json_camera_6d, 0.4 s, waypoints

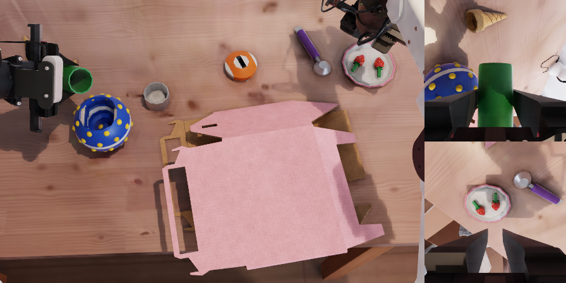R 283 -186 911, 20 13 97, -80 -54 24, 20. L -244 -110 865, 50 -13 86, 7 -98 -19, 43. Camera 885, 0 -39 -92
{"right": {"position": [0.283, -0.186, 0.911], "rotation": [-0.559, 0.829, 0.004, -0.804, -0.543, 0.244], "gripper": 0.020}, "left": {"position": [-0.244, -0.110, 0.865], "rotation": [-0.864, -0.156, 0.479, 0.074, -0.980, -0.187], "gripper": 0.043}}

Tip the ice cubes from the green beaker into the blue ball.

{"right": {"position": [0.283, -0.186, 0.911], "rotation": [-0.558, 0.830, 0.003, -0.804, -0.542, 0.244], "gripper": 0.020}, "left": {"position": [-0.247, -0.101, 0.863], "rotation": [-0.902, -0.266, 0.339, 0.175, -0.946, -0.274], "gripper": 0.030}}
